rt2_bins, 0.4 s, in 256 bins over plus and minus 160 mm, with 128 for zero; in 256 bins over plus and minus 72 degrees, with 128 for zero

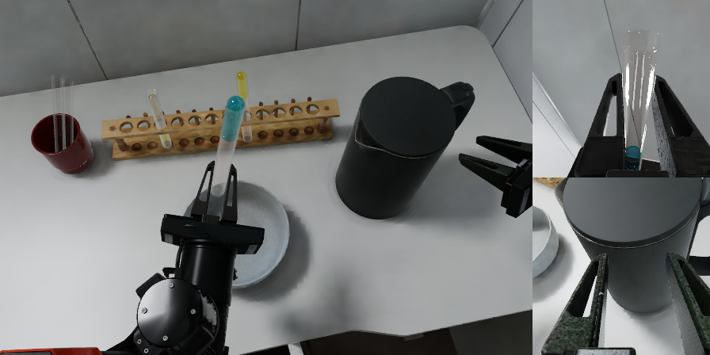R 331 -272 247, 75 53 -40, 54 -84 -11, 35. L 332 49 280, 97 -24 4, 23 96 19, 17. Camera 88 33 756, 43 -7 -90, -15 -99 0

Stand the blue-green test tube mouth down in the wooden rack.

0 127 170 145 131 124 145 157 128 128 128 128 128 128 248
